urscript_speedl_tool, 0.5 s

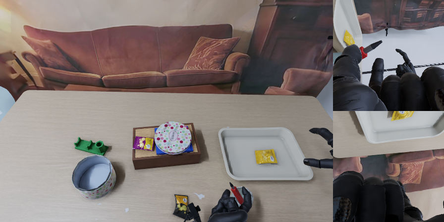R 431 497 292, -63 63 45, -51 11 -86, 90, tips -34 -95 196, -26 -209 203, -6 -136 119, 4 -134 105, 26 -135 103. L 200 582 223, 39 39 83, 82 -56 -12, 35, tips 11 130 194, 16 177 191, -1 143 106, 14 142 90, 39 133 86. Camera 686, -1 73 69, 100 1 0

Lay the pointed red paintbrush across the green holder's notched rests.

speedl(in_tool([0.000, 0.000, 0.000, 0.00, 0.00, 0.00]), a=5) # right
rq_move(0) # right
set_thumb([0.000, 0.000, 0.000]) # right
set_index([0.000, 0.000, 0.000]) # right
set_middle([0.000, 0.000, 0.000]) # right
set_ring([0.000, 0.000, 0.000]) # right
set_little([0.000, 0.000, 0.000]) # right
speedl(in_tool([-0.024, -0.004, 0.033, 0.00, 0.00, -0.01]), a=5) # left
rq_move(226) # left
set_thumb([0.020, 0.021, -0.013]) # left
set_index([0.010, -0.024, -0.015]) # left
set_middle([0.000, 0.000, 0.000]) # left
set_ring([0.000, 0.000, 0.000]) # left
set_little([0.000, 0.000, 0.000]) # left
